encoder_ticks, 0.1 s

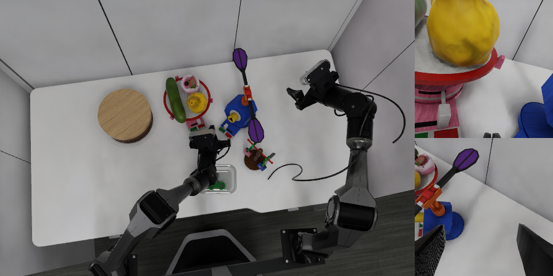R joints -15 98 -94 38 59 -63, 455 -320 317, 65 37 -67, 55 -83 7, 69. L joints -53 135 -80 -62 -41 23, 432 -63 50, 87 -23 -43, -13 -96 24, 0. Camera 65 2 1257, 27 -3 -96, -13 -99 0
1881,3162,976,2484,2725,1333,69,1441,3582,1137,1348,1587,2305,0

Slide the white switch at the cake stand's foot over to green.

1881,3162,976,2484,2725,1333,70,1411,3629,1046,1161,1508,2388,0
